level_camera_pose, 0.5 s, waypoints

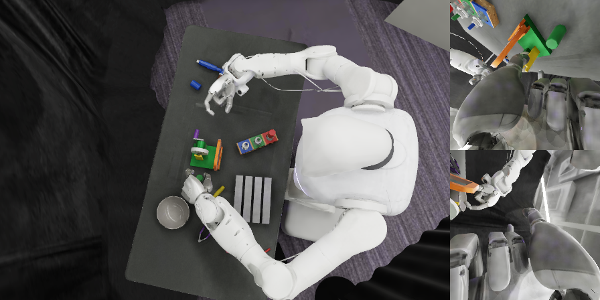R -18 1162 391, 10 -6 -99, 96 -26 11, 44, tips -54 -63 200, -52 -116 198, -28 -72 101, -7 -73 95, 13 -82 86. L -105 1292 170, 9 87 49, -98 0 18, 39, tips -50 67 197, -48 115 197, -26 75 101, -7 77 96, 12 80 85. Camera 1402, 0 98 21, 100 0 0
R495791348510494401596474511044t500500500i500500500m500500500r500500500l500500500 L474823292509587549402500518039t500500500i500500500m500500500r500500500l500500500

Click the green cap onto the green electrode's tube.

R495791348510494401596474511046 L473844291509587549402500518042t500501500
